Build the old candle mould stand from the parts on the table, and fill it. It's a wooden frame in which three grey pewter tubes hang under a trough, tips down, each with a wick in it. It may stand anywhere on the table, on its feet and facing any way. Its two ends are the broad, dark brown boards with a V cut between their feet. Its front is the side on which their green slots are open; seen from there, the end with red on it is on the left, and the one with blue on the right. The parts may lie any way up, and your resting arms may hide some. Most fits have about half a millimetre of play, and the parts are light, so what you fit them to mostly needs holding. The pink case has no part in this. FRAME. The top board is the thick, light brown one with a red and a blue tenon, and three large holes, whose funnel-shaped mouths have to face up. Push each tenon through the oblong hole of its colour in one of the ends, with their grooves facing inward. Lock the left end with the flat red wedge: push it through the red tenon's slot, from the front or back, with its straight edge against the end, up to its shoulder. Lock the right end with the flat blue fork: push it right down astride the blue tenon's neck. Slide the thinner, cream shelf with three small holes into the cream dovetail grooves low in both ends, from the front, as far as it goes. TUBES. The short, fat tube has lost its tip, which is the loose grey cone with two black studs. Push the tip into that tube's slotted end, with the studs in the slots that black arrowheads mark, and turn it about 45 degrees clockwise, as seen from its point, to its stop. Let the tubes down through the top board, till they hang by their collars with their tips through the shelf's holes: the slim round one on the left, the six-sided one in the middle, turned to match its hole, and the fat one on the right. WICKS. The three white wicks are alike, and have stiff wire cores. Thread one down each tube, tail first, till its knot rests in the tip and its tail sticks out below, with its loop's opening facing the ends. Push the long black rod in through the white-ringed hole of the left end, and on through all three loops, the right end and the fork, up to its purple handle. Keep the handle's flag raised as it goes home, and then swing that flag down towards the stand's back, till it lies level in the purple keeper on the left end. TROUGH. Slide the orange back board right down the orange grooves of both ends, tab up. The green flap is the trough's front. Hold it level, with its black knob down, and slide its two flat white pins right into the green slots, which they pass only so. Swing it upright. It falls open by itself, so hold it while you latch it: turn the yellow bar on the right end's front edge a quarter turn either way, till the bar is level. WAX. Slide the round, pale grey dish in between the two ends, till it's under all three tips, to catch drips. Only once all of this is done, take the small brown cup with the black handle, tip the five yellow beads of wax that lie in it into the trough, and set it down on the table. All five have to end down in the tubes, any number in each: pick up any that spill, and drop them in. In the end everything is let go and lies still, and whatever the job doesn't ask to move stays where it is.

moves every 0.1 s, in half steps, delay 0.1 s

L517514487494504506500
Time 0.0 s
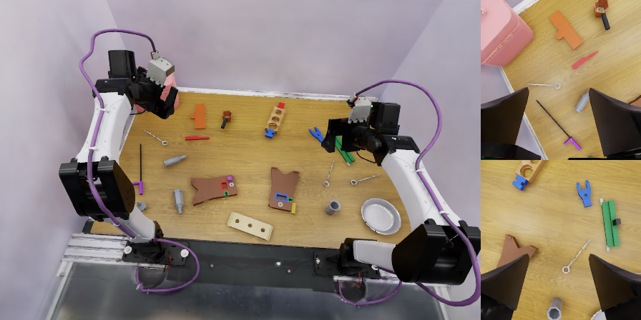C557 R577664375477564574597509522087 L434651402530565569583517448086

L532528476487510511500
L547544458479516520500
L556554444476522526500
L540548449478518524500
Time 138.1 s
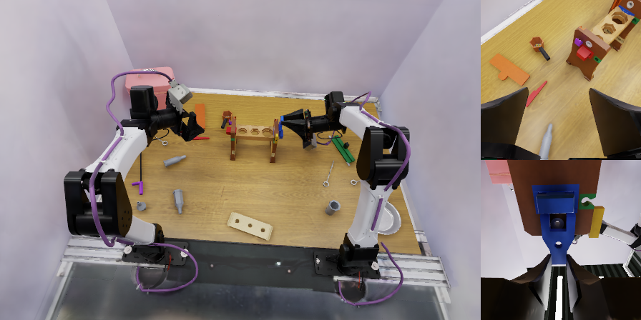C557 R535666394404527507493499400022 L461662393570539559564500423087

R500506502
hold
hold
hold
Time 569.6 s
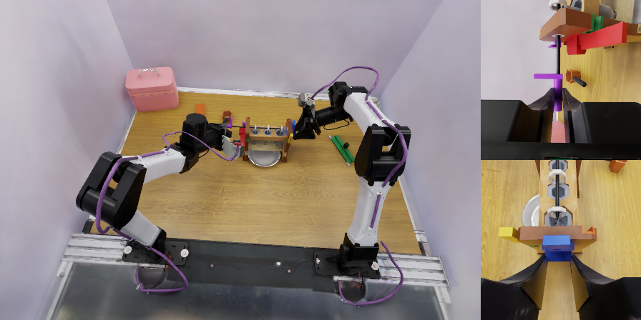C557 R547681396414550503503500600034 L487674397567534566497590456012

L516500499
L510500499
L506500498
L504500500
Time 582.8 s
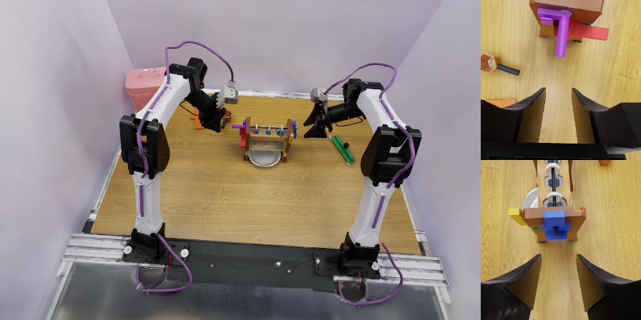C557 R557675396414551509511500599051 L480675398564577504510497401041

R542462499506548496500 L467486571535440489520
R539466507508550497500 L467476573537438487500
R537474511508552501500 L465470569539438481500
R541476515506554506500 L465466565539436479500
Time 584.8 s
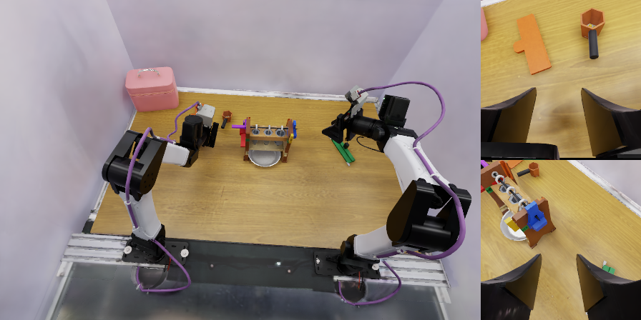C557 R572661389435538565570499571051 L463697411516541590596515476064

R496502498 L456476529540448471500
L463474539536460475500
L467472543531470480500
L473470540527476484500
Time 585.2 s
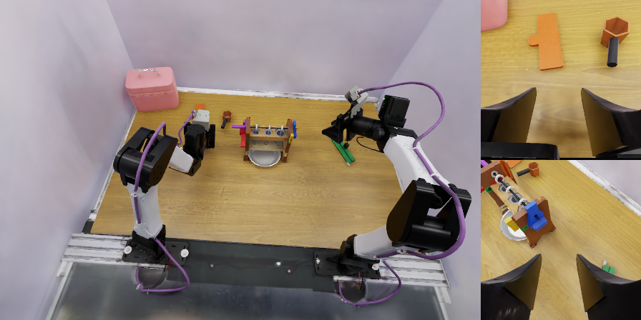C557 R572661389435538565570499571051 L459701412500531595600509497064

L479466540525480486500
L479464542525480486500
L479466544523482486500
L477468542523482486500
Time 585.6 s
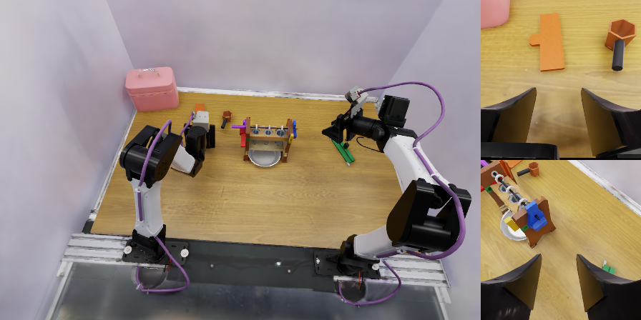C557 R572661389435538565570499571051 L459704414497528596600507501064

L475468540521482486500
L475464536521482488500
L476462532521482488500
L478460528519484489500
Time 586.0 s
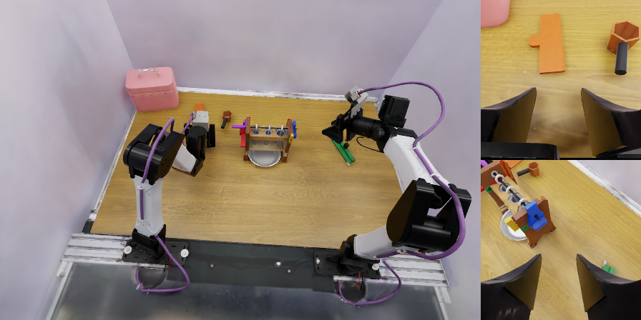C557 R572661389435538565570499571051 L459705416496527596600505502064

L478460528519484489500
L478462526519484491500
L478462526519484491500
L480466524517486491500
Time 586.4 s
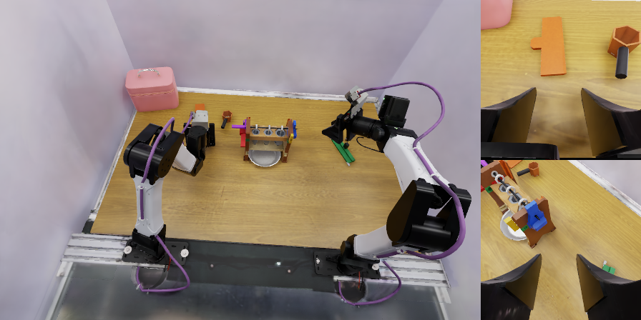C557 R572661389435538565570499571051 L458704417495525597600504505064

L485474515512492493500
L493484509508496495500
L500494502
hold
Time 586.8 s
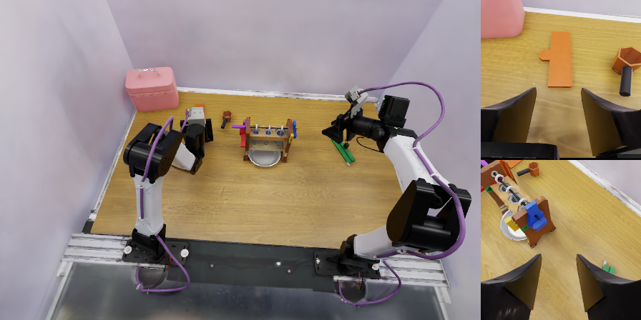C557 R572661389435538565570499571051 L455700420490519598600500510064

L504502500
L504506498
L504506498
L504506498
L504506498
L504504498
L504504498
L504504498
L504504498
L504504498
L502504498
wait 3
L501512510
L499520520
L500526530
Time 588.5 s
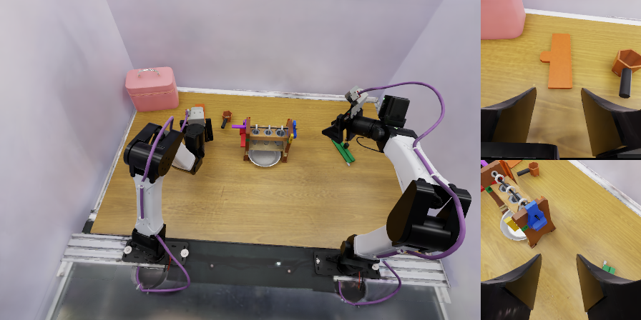C557 R572661389435538565570499571051 L456700420490518598599500510064

L499526536
L493518537
L489510535
L488502529
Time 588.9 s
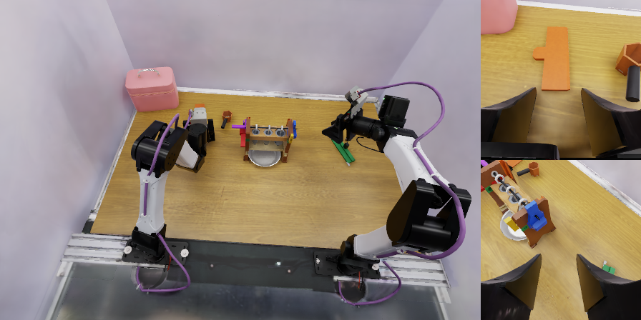C557 R572661389435538565570499571051 L457706424491521597600500509064

L490498525
L492496523
L492498523
L492500523
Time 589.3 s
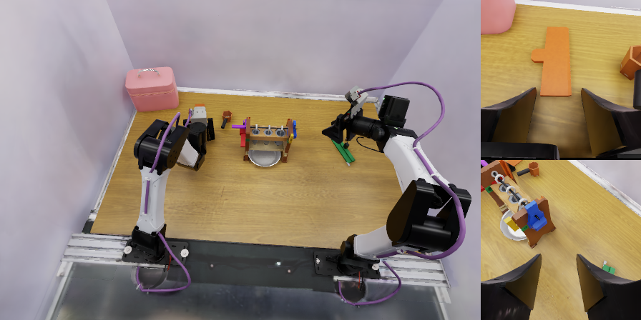C557 R572661389435538565570499571051 L456708427491521597600500509064

L490502521
L489502517
L489504513
L489504509
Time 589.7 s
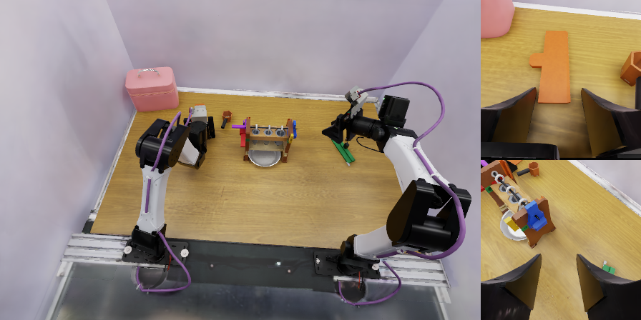C557 R572661389435538565570499571051 L456708430491519598600500509064

L488504507
L488504505
L488504505
L490504503
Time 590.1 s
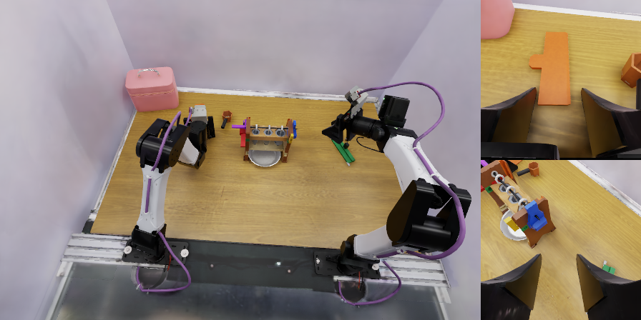C557 R572661389435538565570499571051 L456708430491519598600499509064

L492504501
L496504500498500502460
L496504498498500502460
L500504498498500502460
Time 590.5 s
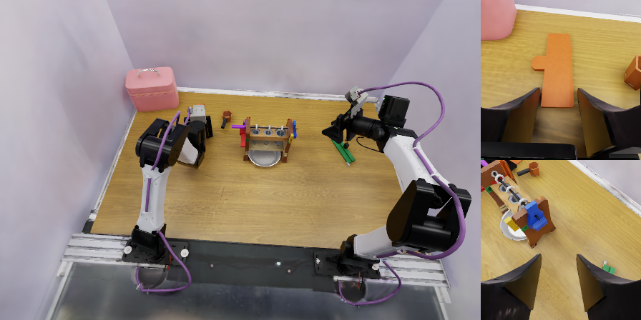C557 R572661389435538565570499571051 L455708431490518598600499510054

L502504498498500502460
L502504498498500502460
L502504498498500502460
L502504498
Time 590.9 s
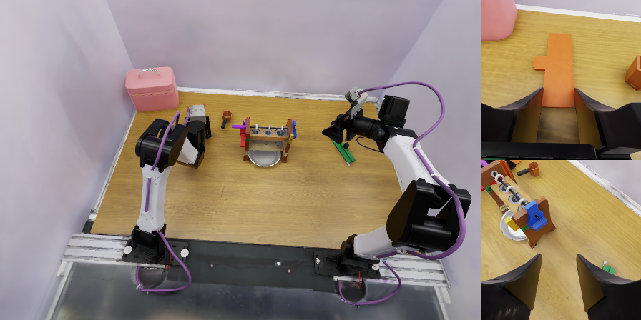C557 R572661389435538565570499571051 L455708431490518598600500510043

L504504498
L504504498
L504504498
L502504498
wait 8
L500480498
L502456498
L513430491500504504490
L525406484503510508490
L533396484509512509490
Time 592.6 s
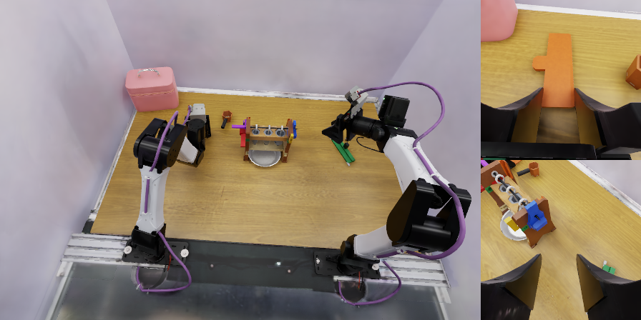C557 R572661389435538565570499571051 L455706430490521597600503509043

L546384477515518511490
L554378472521522512490
L556378468521524514490
L555374464525524516490
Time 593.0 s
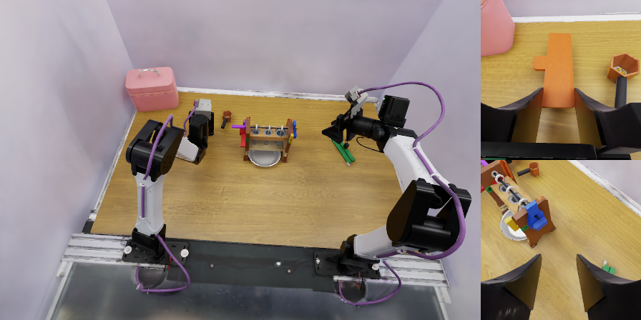C557 R572661389435538565570499571051 L459698427494522597599510504043

L557370462527526516490
L553372458527526516490
L553376454527526516490
L550376450529526516490
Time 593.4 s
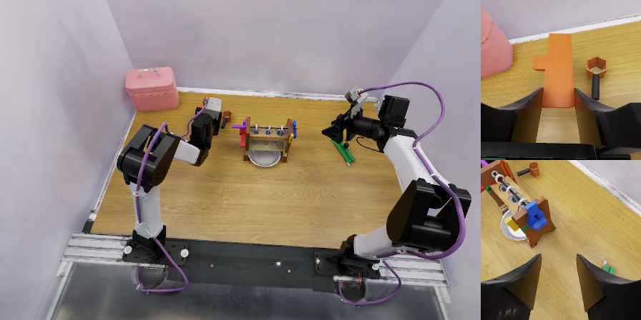C557 R572661389435538565570499571051 L467687422504517598598521493043

L550382448527526516490
L550386444529526516490
L550386440529528518490
L544396443529526516490
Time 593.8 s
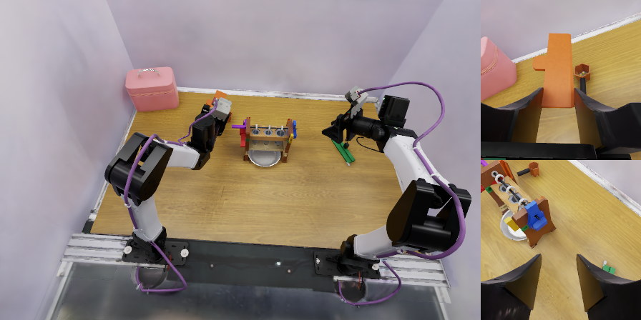C557 R572661389435538565570499571051 L475675414515511598592534482043

R484492505492500501500 L546400438529526516490
R471484510486502499500 L545402434529528518490
R467480512486502499500 L542414441527524514490
R451460518482508495500 L542416439527526516490
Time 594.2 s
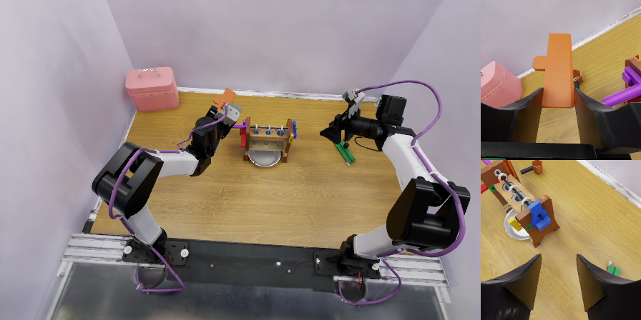C557 R571662388433540563570502572051 L480667407525506597586545475043

R445452518475514492500 L543420437529526516490
R449456518473516492500 L538432441525524514490
R447458510471520488500 L540432439527524514490
R450466498467524486500 L538434441527524512490
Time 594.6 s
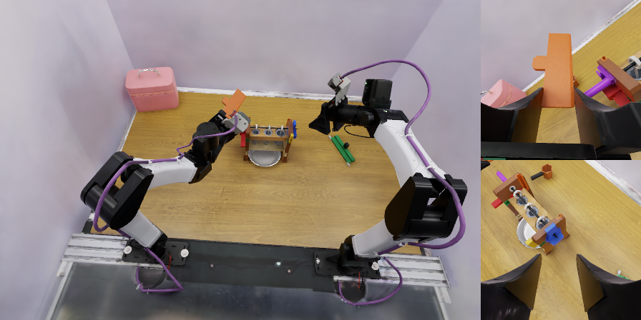C557 R559655391433547558568508573051 L488661398537503593575558468043

R447466494467524484500 L536438439527524512490
R443458484469524482500 L539442437527526512490
R448460476470526480500 L539444437527526512490
R454464471470528480500 L538446439527526512490
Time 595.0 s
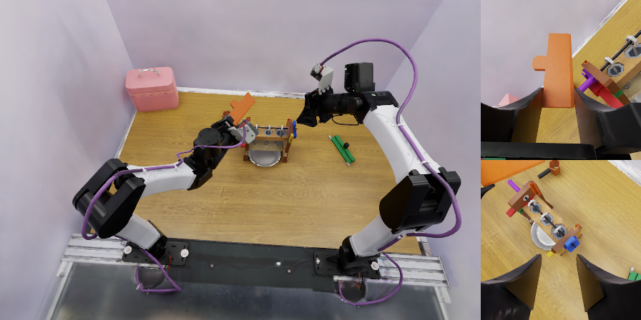C557 R547650390439559553572513568051 L493658390547502588564568465043

R457462461474528478500 L539450437527526512490
R460462453476530476500 L539454437527526512490
R468464450480530475500 L540456439525526512490
R472460444484530473500 L539458437525526512490
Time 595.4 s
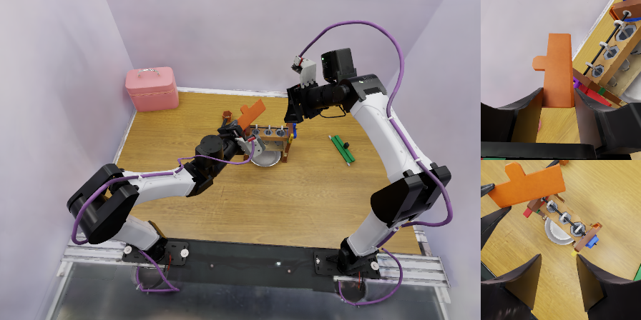C557 R536644384447570548577515562051 L500657382557502582551578463043

R479460439486532471500 L537460437527526510490
R486462441490530471500 L535460437525526508490
R493464436494530470500 L533462437527526508490
R503470438496530470500 L532458440527524506490
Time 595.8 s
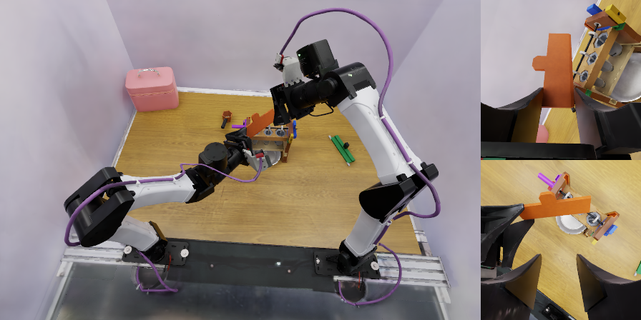C557 R527637375458578546581510557051 L506658374566504575536586464043

R510472445498528472500 L528458442524522504490
R515476459502526476500 L523458452522520500490
R520490478503524480500 L517460457520518499490
R521502492503520484500 L513460461518516497490
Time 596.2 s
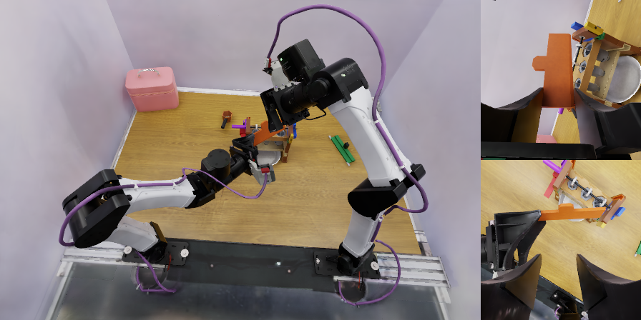C557 R524634366469583546585503552051 L511658368573505569525591467043

R518504505505518488500 L511462461518516495490
R513502511507514489500 L511458463516514493490
R509502511507512491500 L508460467515514491490
R507506510505510490500 L508458467513512489490
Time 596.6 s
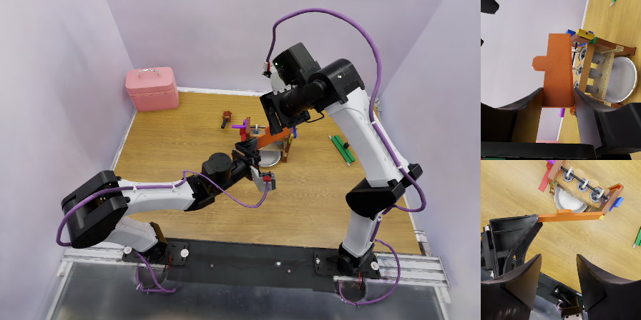C557 R525635364474585546587500548051 L513658364576506565518594470043

R505508512505510490500 L508458467513512489490
R505510512505510490500 L508456467513512489490
R507504510505510492500 L504456476511510487490
R509498509508510493500 L499458482509508485490
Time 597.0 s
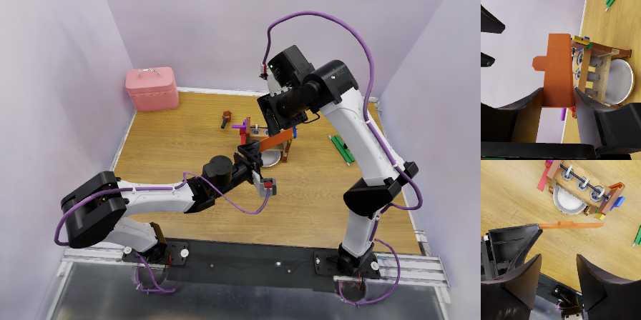C557 R524637365477586546588498548051 L515658361578506562514595472043

R511494509508508495500 L497460486507506483490
R511494509508508495500 L497460486507506483490
R509496509508508495500 L497458486507506483490
R509494509508508495500 L497456486507506483490
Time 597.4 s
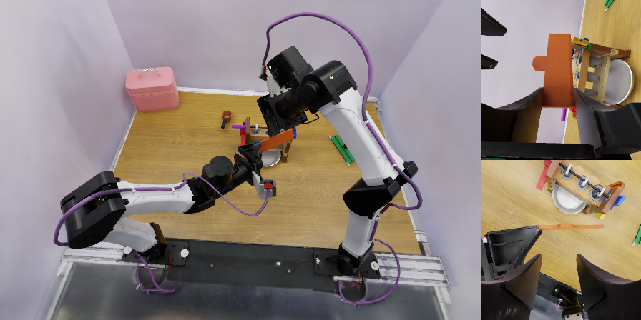C557 R524638365478586546588498547051 L515658360579507561513595473043

R507492508508506495500 L499458488507504483490
R504492506506504498500 L499464492505504486490
R502492506506504500500 L502478496503502490490
R502492504 L502490498502500494490
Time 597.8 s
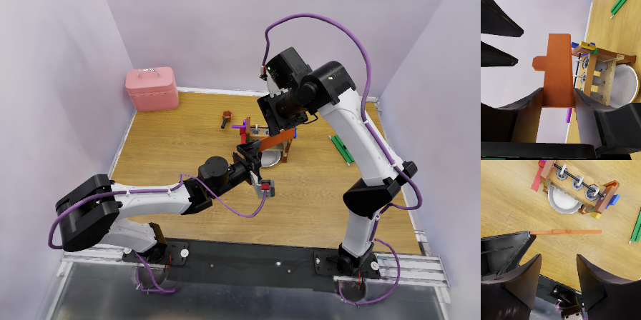C557 R525638365481586548589494545051 L514654359580501560517595475043

R500494502 L502496500
R498494500
R498494500 L500504502
R498494500 L498506504
